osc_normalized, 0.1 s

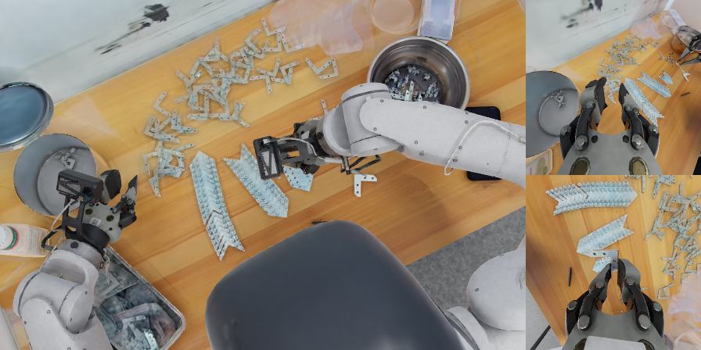R 359 -130 102, 17 47 -87, 97 -24 6, 10. L 434 149 160, 61 -67 -43, -68 -72 16, 20. Camera 172 14 1285, 14 -7 -99, -44 -90 0

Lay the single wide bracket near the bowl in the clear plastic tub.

[0.022, 0.074, 0.031, 0.062, -0.016, -0.019, 1.00, -0.050, -0.069, 0.010, -0.052, 0.089, 0.049, 0.66]
